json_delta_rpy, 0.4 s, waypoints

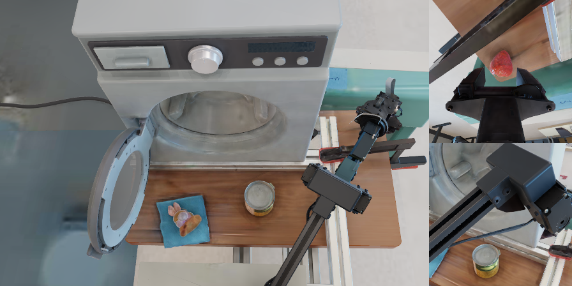R 449 -272 55, 25 -15 -96, 46 89 -1, 48. Camera 0 -1 923, 41 10 -91, 5 -99 -9

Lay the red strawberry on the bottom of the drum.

{"arm": {"position": {"x": 8.0, "y": -1.7, "z": -30.9}, "rotation": {"roll": -0.1, "pitch": 0.2, "yaw": 0.4}, "grip": 1.00}}
